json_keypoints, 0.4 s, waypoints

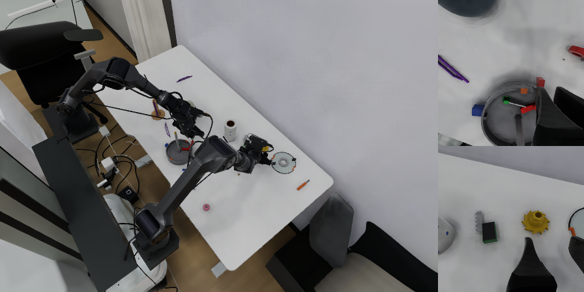R 549 -217 53, 72 28 -64, 36 -93 0, 44. L 351 26 78, 16 7 -98, 43 -90 1, 14. Camera -2 -611 1095, 34 43 -84, 78 -62 0
{"right": {"points": [462.2, -250.0, 129.7, 537.2, -187.0, 53.3, 560.1, -247.1, 53.3]}, "left": {"points": [331.2, 17.0, 196.1, 358.0, 10.5, 78.1, 343.4, 40.7, 77.9]}}

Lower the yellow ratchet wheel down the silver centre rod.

{"right": {"points": [507.7, -232.9, 108.3, 582.4, -170.2, 31.3, 605.6, -231.1, 31.8]}, "left": {"points": [331.3, 16.9, 196.2, 358.1, 10.5, 78.2, 343.6, 40.5, 78.0]}}
